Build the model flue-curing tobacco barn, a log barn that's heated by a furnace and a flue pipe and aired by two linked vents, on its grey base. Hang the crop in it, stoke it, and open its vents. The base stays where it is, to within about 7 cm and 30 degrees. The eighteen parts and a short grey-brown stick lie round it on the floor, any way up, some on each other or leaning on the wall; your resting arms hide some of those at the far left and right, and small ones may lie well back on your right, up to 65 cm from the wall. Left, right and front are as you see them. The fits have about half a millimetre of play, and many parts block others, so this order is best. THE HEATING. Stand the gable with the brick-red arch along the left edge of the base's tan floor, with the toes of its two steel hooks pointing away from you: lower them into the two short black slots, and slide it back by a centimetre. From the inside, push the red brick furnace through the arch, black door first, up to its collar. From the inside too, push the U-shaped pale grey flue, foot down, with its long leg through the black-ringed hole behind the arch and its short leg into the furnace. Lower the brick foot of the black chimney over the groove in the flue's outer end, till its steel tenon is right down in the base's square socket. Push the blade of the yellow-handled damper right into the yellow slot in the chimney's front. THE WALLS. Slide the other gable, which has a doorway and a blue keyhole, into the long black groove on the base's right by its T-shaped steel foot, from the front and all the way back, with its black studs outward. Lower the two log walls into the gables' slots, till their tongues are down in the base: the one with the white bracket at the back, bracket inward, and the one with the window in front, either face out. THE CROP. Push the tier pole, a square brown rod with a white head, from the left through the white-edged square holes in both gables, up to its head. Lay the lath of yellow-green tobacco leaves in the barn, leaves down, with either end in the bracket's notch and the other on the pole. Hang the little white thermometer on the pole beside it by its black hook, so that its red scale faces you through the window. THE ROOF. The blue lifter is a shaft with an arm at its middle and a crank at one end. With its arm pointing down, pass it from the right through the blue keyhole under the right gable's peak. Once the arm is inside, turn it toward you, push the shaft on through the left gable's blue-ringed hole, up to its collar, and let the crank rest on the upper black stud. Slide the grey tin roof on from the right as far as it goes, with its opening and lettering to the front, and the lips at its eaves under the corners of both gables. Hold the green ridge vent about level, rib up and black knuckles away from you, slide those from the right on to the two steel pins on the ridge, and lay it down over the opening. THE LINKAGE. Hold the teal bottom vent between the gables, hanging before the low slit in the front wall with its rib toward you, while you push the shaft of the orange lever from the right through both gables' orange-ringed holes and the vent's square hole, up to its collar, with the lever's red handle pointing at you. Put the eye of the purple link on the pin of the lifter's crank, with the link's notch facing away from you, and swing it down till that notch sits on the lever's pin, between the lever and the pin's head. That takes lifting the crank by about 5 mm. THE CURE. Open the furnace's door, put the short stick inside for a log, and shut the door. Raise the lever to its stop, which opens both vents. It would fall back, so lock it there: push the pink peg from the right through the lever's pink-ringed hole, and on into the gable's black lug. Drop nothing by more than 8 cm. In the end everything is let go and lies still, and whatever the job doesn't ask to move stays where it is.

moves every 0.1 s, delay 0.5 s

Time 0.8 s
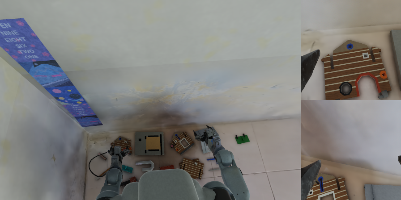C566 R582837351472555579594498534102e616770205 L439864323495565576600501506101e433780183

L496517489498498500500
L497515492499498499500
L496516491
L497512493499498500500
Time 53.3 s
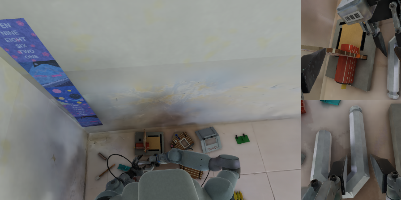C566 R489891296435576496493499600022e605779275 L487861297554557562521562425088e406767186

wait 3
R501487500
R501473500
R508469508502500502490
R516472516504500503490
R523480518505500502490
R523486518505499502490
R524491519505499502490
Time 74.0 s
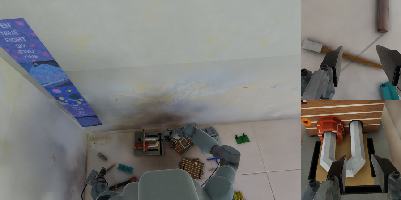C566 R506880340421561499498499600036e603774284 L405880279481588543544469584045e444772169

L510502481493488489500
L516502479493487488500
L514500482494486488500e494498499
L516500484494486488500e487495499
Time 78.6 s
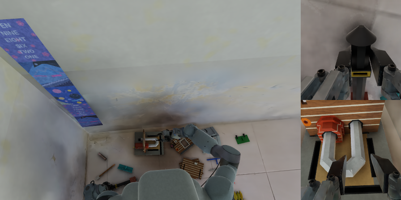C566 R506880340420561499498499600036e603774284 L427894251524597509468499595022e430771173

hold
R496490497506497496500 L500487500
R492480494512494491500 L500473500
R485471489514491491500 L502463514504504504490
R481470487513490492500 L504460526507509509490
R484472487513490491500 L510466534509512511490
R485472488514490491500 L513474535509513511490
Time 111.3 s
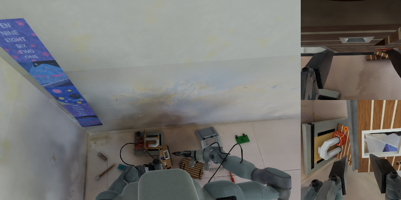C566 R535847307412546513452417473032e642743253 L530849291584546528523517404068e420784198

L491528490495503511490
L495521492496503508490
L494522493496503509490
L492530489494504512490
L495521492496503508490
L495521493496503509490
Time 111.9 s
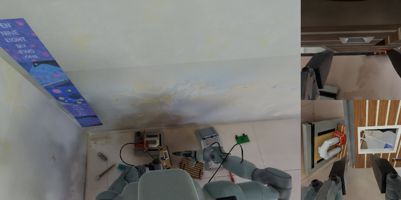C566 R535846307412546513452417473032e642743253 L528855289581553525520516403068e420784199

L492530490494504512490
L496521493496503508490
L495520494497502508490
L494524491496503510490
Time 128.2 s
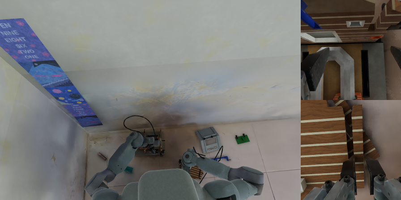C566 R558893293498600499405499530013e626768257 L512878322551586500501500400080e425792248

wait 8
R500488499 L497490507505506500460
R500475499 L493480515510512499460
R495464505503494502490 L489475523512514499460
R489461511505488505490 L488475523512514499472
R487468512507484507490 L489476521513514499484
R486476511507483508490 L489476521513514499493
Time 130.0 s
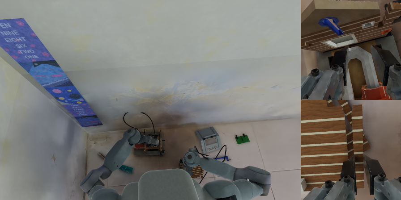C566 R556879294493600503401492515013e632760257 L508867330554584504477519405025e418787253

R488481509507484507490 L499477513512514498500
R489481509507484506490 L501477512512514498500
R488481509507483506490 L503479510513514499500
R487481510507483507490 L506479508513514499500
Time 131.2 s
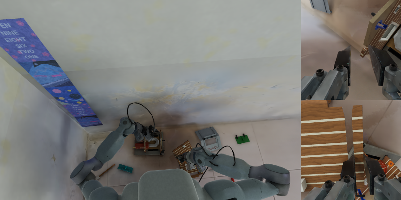C566 R541858303456589512425471440013e642742258 L512841341565575507433562459024e408777263

R490481512507484506490 L508488500507509499500
R489481513508484507490 L502495501e492486511
R494489510505491504490 L499499502e489482512
R495491508504493503490 L496501503
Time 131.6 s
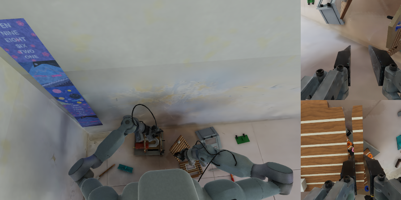C566 R536851306445583507445471422013e642738259 L518833340569572506429569484024e406774267

R493489506504490504490 L498500502
R492488508505490505490 L498500502e493487508
R496492508504495503490 L499500502e491483511
R497494505502496502490 L497501502
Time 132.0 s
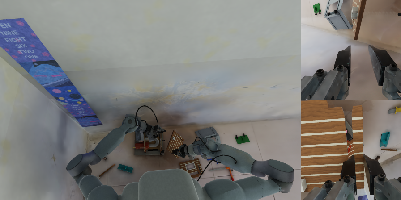C566 R532845309438578503464474410013e642737261 L520830339570571505429571494024e404769272

R495493504502494502490
R494492506503494503490
R495491506504494503490 Le493483511
R496492506504494502490 Le492481512
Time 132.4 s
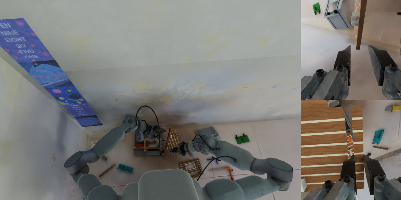C566 R530841311434575499477477405013e642737263 L520830340570571505429570494024e402766274

R495493506503495502490 L498501500
R496495504501498502490
R499497503
R499498503
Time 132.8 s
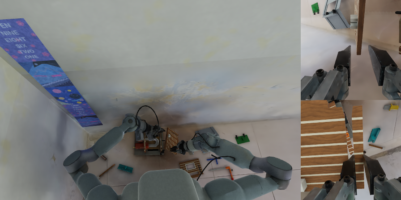C566 R529839311432573495486479403013e641738264 L520830340571571505430571494024e401763276

R499498502
R498497502
R498497502
R498497502
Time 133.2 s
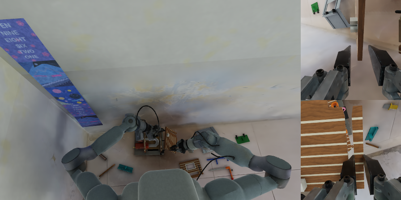C566 R528838312430572493490481402013e641738265 L519830340570571505429570494024e400760278

R499498501
hold
hold
hold
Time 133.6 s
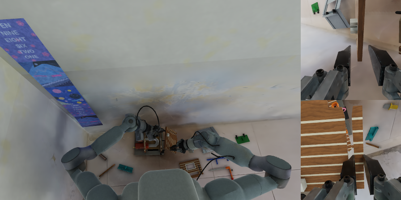C566 R528838312430572493490481402013e641738265 L520830340570571505429570494024e400760278

hold
L505507501
L510514501500499501500
L508512499
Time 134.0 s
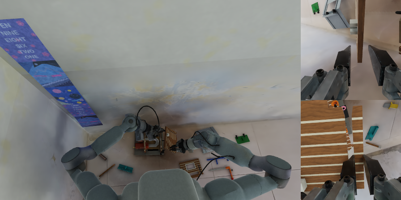C566 R527837312430571493490481402013e641738265 L520830340570571505429570494024e400760278

L506511497e503496508
L507511501e504494510
L508510501
L507508501
L504508501
L504508500e503496507
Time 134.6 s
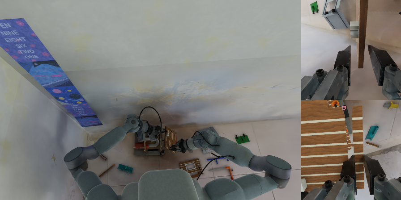C566 R527837312430571493490481402013e641738265 L523834340570571506429570493024e403761280

L505508499e503494508
L505507501
L504505501
L502503501500500500477
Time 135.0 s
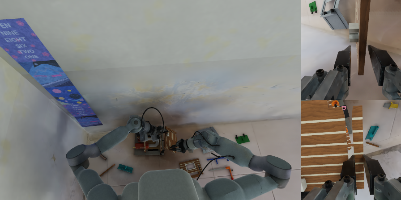C566 R527837312430571493490481402013e641738265 L526836341570572506429570494024e404760283

L500502501500500500477
L500502500500500500487
L501501499500500500493
L501501499500500500493
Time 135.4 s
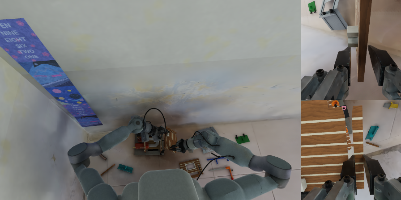C566 R527837312430571493490481402013e641738265 L528839340570572505429570494024e405759284

L500501499500500500493
hold
hold
hold
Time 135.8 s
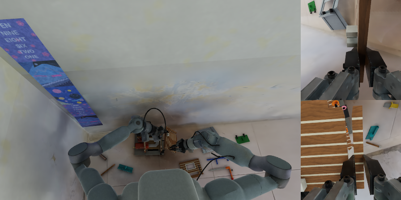C566 R528837312430571493490481402013e641738265 L528839341570571506429570494008e406760285

hold
R499500500500500500514
R499500500501500500506
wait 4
R509493500
R516486501
R519482504
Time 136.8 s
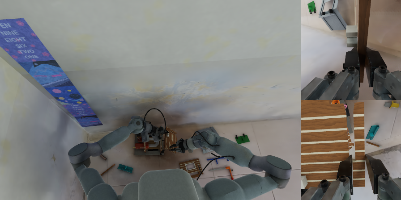C566 R527837312430571494490482402019e641737265 L528839340570572506429570493008e406760284

R517480504
R510488502
R502495501
R498499500
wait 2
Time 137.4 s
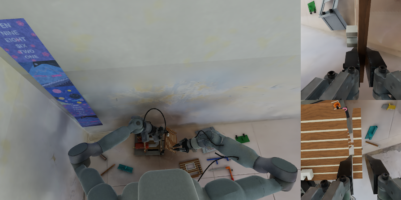C566 R534831313430571494490482402019e643733262 L528839340570572506429570494008e406760284

hold
hold
hold
hold
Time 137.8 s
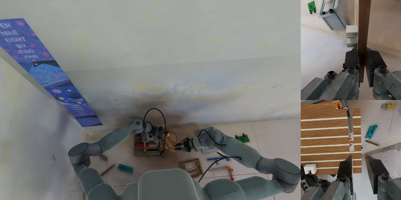C566 R535830313430571494490482402019e644731261 L528839340570572506429570494008e406759285

L501494501506505503493
L502487501512511505493
L504481501514513505493
L504481501514512505493
L504482501514512505493e497477515
L504482500514513506493e498474517
L502482501515513507493
L503482500514513506493
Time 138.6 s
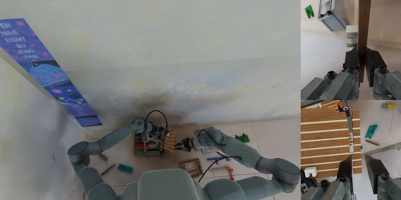C566 R535830313430571494490482402019e644731261 L528836341566575508425565512008e405756287

L503483499514513505493
L504482501514512505493e500473514
L504483500514512506493e501468516
L503482501515513506493
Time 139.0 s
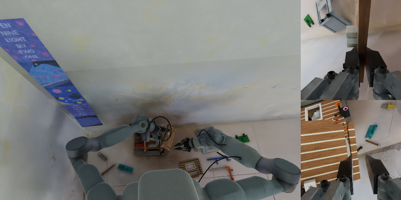C566 R535830313430571494490482402019e644731261 L528829342561578513424553538008e405748292

L503483499514513506493
L502484499513513506493
L503484500513513506493e505467514
L503485500513513507493e507462515
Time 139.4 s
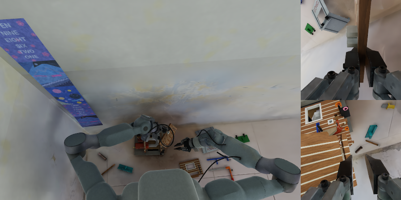C566 R535830313430571494490482402019e644731261 L529822343557580519429536561008e405741296

L501486502514514508493
L500487501513514507493
L500488500512513508493e509466510
L500488500512513508493e512461511
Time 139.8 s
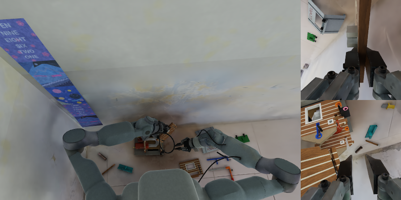C566 R535830313430571494490482402019e644731261 L529816344554580525440516578008e405731300

L499488502513514508493
L497491503512514509493
L497494501511514510493e516464507
L496495502511513510493e519460507
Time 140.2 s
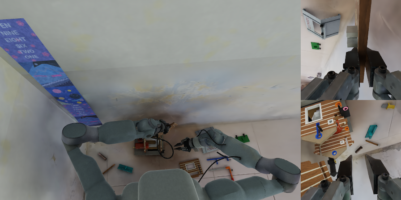C566 R535830313430571494490482402019e644731261 L529810345550581530455494589008e408719304

L490502503509514511493
L487510503506514512493
L483521505499508511493e522478506
L481528506493503509493e523484507
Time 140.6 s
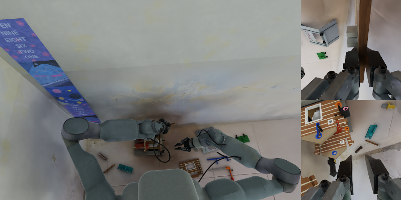C566 R535830313430571494490482402019e644731261 L529806346547581535476474593008e413706307

L479531509492501509493
L486519509496500506493
L489520506494499504493
L488528501489498503493
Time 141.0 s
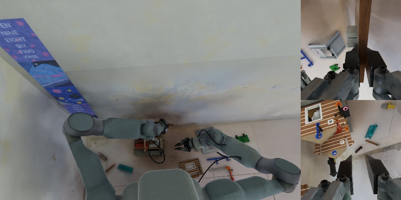C566 R535830313430571494490482402019e644731261 L524810345540586532498466594008e420695310

L486529504489497503493
L491518505494498502493
L494514504495498502493
L494515501494499501493
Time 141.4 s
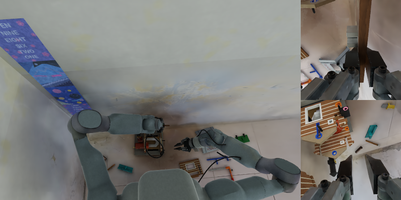C566 R535830313430571494490482402019e644731261 L518820347532592522502476597008e426693312

L494515502495498501493
L494513503496498502493
L497510501496499501493
L497509501497499501493
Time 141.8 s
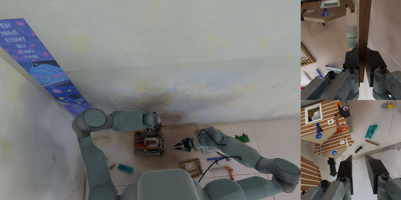C566 R535830313430571494490482402019e644731261 L514828347528595512500488599008e429697314

L496509501497499501493
L497508500496499500493
L497508501497499500493e499511501
L498506501
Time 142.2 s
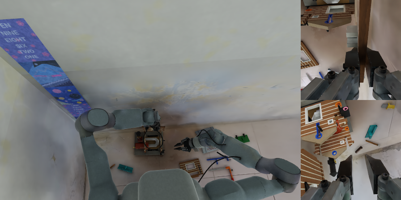C566 R535830313430571494490482402019e644731261 L512833348527596506499494600008e431699315

L501503500
hold
hold
hold
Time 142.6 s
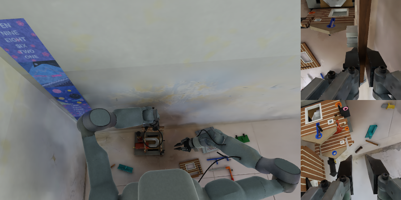C566 R535830313430571494490482402019e644731261 L510835348525597502498498600008e432701315

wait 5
L502501500
L502504500
L501506500
L500508500
L499508500
L498507500
